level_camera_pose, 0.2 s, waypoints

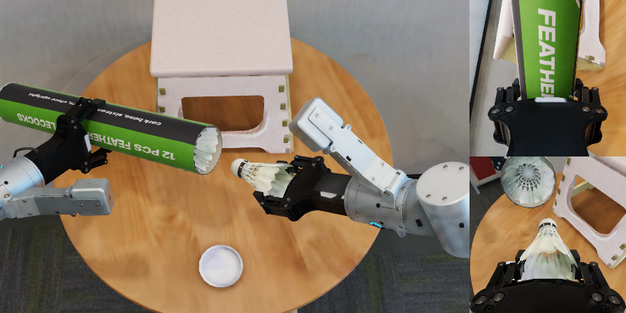R 53 673 344, -66 60 45, 57 1 82, 49. L -205 707 455, 53 36 77, 10 87 -47, 67. Camera 859, 0 87 50, 100 1 0
R513668336434560545557501582049 L449677364553536577510587453067

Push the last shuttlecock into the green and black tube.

R510656335430562535545500589048 L449677364553536577509588453026
